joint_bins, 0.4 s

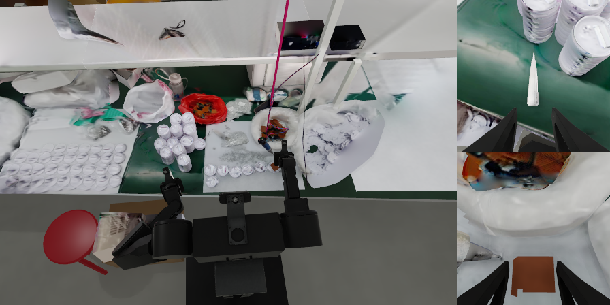R joints -13 13 0 -79 -12 -1 51, 507 -299 16, 66 -4 -75, -5 -100 0, 50. L joints 3 -38 -37 118 25 61 -56, 366 282 92, 65 17 -74, 26 -97 1, 37. Camera -182 32 1351, 48 -3 -88, -8 -100 -1

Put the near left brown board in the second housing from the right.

128 128 128 132 128 128 123 129 128 128 128 128 128 128 128 97
